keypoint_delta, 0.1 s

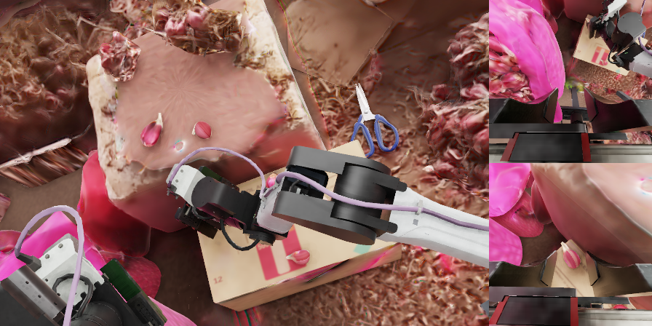R -390 909 332, -81 43 41, 45 0 89, 63. L -353 611 68, -28 86 43, 83 0 56, 57. Camera 1114, -28 87 40, 95 31 0

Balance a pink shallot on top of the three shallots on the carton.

R492509502496492497500492505 L500500500504500502496500497
